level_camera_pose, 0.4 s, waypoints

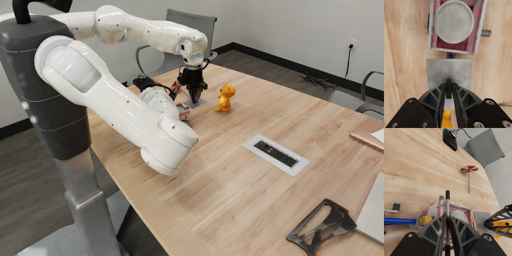R -100 638 1011, 7 59 80, 64 -65 42, 5. L 15 637 1101, 2 100 1, -65 1 76, 8. Camera 752, 0 58 81, 100 0 0
R475659503507559580564435542005 L504659525502600501435501576008

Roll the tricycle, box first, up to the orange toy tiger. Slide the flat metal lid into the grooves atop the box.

R475660502507559580564436542000 L504659524502600501435501576000
